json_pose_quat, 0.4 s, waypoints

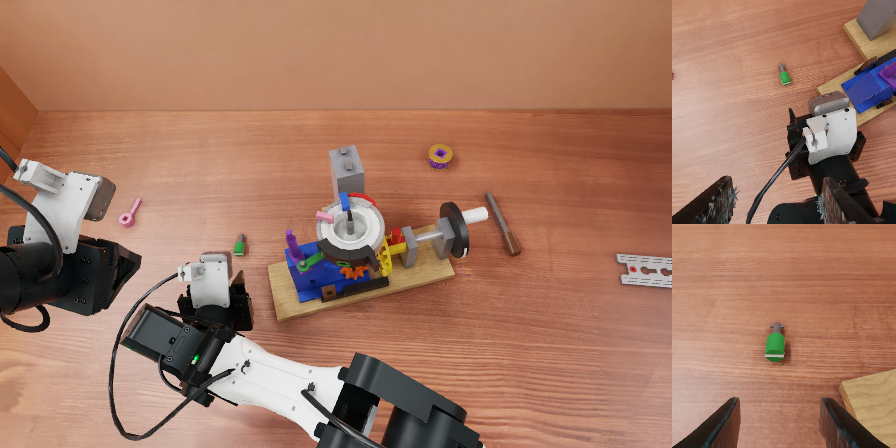R 328 241 80, 87 7 -48, 7 -100 -2, 39. L 257 297 309, 55 -14 -82, -24 -97 0, 42. Camera 54 8 754, 49 8 -87, 5 -100 -6
{"right": {"position": [0.328, 0.241, 0.080], "rotation": [0.027, -0.861, -0.022, -0.508], "gripper": 0.039}, "left": {"position": [0.257, 0.297, 0.309], "rotation": [0.036, 0.947, -0.114, 0.297], "gripper": 0.042}}

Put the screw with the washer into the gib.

{"right": {"position": [0.341, 0.246, 0.050], "rotation": [0.005, -0.850, -0.019, -0.526]}, "left": {"gripper": 0.043}}
